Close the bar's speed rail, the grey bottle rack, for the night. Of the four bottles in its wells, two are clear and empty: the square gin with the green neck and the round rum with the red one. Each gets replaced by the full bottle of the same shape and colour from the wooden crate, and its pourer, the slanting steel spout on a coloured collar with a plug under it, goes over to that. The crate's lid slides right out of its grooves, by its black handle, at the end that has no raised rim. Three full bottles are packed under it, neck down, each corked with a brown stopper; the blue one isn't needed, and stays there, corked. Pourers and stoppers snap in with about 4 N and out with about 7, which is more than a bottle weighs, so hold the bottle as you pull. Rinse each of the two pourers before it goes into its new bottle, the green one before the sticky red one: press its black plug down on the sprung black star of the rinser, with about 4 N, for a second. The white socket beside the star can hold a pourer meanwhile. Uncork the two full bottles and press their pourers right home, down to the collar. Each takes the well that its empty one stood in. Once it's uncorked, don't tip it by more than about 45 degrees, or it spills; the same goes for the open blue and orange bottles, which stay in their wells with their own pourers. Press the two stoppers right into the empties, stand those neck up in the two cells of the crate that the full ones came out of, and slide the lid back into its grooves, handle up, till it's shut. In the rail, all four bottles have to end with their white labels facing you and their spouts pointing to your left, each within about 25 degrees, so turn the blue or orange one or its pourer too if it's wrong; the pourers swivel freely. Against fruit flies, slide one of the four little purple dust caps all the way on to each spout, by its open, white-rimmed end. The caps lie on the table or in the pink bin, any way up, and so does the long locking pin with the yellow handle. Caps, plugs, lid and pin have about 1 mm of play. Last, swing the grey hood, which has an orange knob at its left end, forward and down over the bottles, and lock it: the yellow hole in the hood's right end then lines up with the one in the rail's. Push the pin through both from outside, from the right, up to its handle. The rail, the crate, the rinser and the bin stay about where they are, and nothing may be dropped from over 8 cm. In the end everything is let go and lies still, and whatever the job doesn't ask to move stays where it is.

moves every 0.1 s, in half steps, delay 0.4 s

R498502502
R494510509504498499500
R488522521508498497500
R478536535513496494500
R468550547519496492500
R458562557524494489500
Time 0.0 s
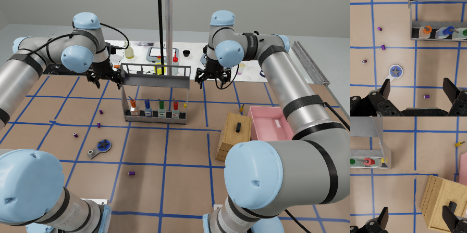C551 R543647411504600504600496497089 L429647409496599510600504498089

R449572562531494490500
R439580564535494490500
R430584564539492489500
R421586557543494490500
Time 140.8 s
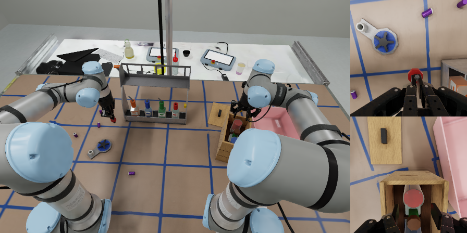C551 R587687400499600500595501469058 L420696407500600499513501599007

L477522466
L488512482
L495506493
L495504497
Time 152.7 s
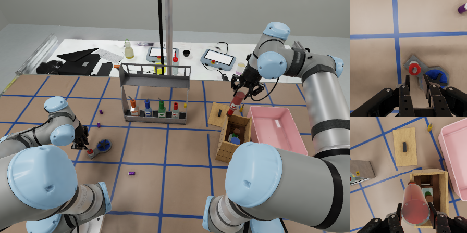C551 R574652404488599508591514462047 L389713372501600499506501600026

R243494464505524582490
R296490465502518567490
R299480446496514568490
R312474431492510565490
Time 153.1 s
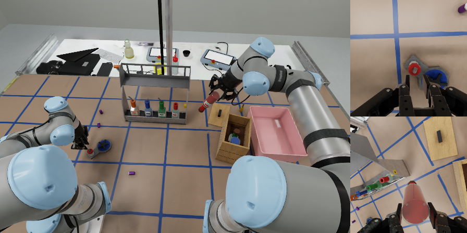C551 R546657408464591521577541452047 L389713372501600499506501600026

R322470419489506563490
R342468417488502557490
R381472430490500545490
R421478449493500530490
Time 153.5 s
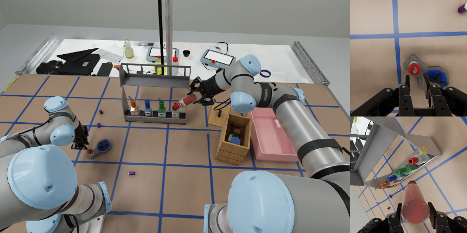C551 R519656405441576526557562447047 L389713372501600499506501600026

R456486470497500519490
R476490482498500511490
R488494490
R493496495
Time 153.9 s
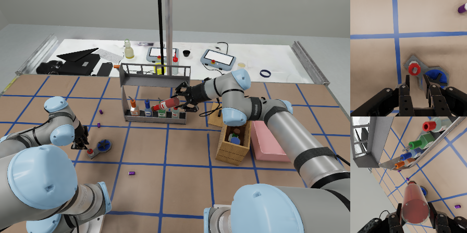C551 R500653396425562524540571443047 L389713372501600499506501600026

R497496496
R498496498
hold
hold
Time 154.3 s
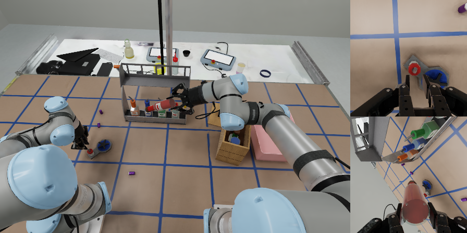C551 R496652393422557524536573441047 L389713372501600499506501600026

hold
hold
hold
L503500504
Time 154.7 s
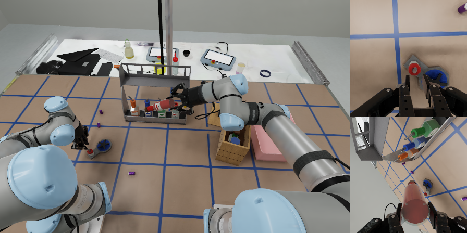C551 R495652393421557524535573441047 L389713372501600499506501600026

L505500513506498499500
L511498528512496498500
L517496550520492496500
L527494568526490495500
L536490587533486492500
L548484603539484489500
L558476617546482483500
L570466627551482480500
L584454633556482475500
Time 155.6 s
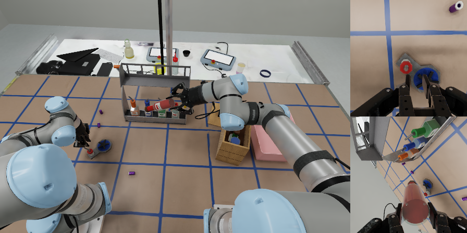C551 R495652393421557524535573442047 L391713377502600506503494600026

L596440635560484471500
L610428630561488466500
L622414622562490462500
L634402609561496456500
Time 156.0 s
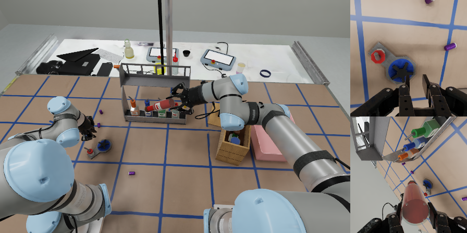C551 R495652393421557524535573442047 L397710391506597524495476597026

L645390593560500452500
L654380573560504450500
L660374552557510447500
L666370526555516447500
